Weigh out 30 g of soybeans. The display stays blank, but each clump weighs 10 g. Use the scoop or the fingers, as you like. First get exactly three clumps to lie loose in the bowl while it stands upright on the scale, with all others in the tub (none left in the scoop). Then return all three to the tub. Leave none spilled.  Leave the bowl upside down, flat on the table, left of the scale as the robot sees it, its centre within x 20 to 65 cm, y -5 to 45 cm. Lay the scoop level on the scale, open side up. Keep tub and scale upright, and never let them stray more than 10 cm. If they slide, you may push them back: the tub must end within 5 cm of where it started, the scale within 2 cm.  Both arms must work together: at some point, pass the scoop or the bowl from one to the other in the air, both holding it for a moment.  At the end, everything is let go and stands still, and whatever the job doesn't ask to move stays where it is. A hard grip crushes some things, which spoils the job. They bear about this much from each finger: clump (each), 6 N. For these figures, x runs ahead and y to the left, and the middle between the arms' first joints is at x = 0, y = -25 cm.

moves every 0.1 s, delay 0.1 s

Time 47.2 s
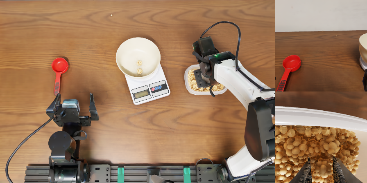C571 R571708331529594519593468518027 L451679307498514599600503502097

R500500500501500500493
R500500500501500500493
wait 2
R498493497
R496486496
R495476497
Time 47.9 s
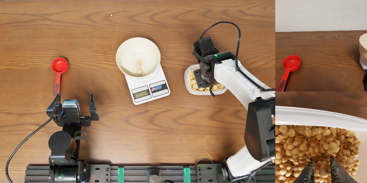C571 R571708331529594518593468519021 L451679307498514599600503502097

R494468498
R493457503505500500500
R492450506506500501500
R492462507507500501500
R493476507507501501500
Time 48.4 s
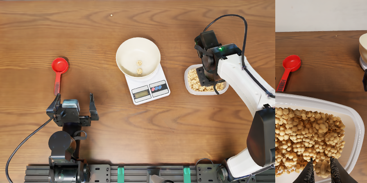C571 R571697329529594514593468520021 L451679307498514599600503502097

R495488503504500500500
R495491502503500500500
R495491503504500500500
R495491503504500500500
R497492502503500500500
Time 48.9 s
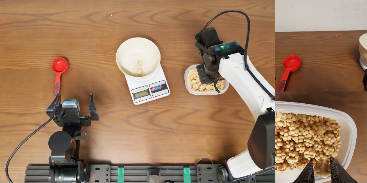C571 R569694329529594516593468519021 L451679307498514599600503502097

R499493502
R501495501
R501498500
hold
hold
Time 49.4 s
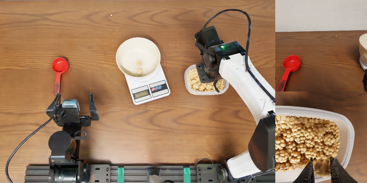C571 R569692330529594519593468518021 L451679307498514599600503502097

hold
R486498505500501503500
R472494510501502506500
R465494515501503509500
R461501515499504511500
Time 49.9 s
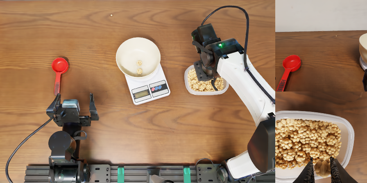C571 R564688332527594522594469517021 L451679307498514599600503502097

R459507513497504511500
R456507514497504512500
R466508510497504510500
R466508510496504510500
R463509511496504510500
